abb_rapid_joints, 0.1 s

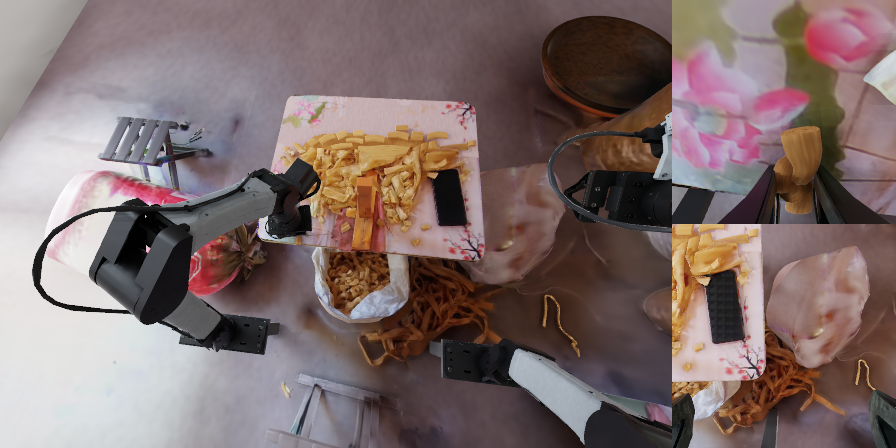R joints -14 76 99 -85 -6 -11, 271 -356 323, 49 -1 -87, -1 -100 1, 98. L joints -27 104 60 -48 0 -39, 266 174 17, -2 0 -100, 21 -98 -1, 22. Camera 55 5 731, 32 9 -94, 11 -99 -5
T_ROB_R: MoveAbsJ [-13.6,76.0,99.3,-84.5,-6.0,-11.4], vmax, fine, tool0;
T_ROB_R: g_MoveTo 98.2;
T_ROB_L: MoveAbsJ [-27.0,103.6,60.5,-47.7,0.2,-39.1], vmax, fine, tool0;
T_ROB_L: g_MoveTo 22.1;

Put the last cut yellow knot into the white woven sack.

T_ROB_L: g_MoveTo 15.7;
